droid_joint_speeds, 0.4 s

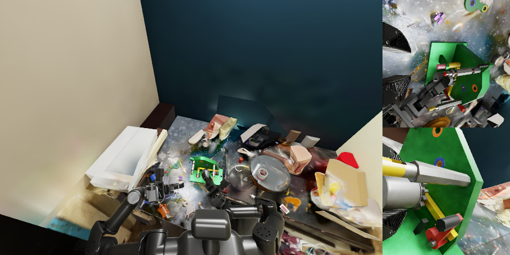R joints -51 -41 98 -117 -91 -55 -51, 509 -46 59, 91 23 -34, -12 -65 -75, 54. L joints -5 67 7 -135 145 46 51, 372 149 184, 47 -58 -67, -22 -81 55, 35. Camera -75 76 1192, 70 -1 -71, -2 -100 0

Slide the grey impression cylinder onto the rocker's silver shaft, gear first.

[0.00, 0.00, 0.00, -0.01, 0.01, 0.00, -0.01, 0.81, 0.00, 0.00, 0.00, 0.00, 0.00, 0.00, 0.00, 0.65]
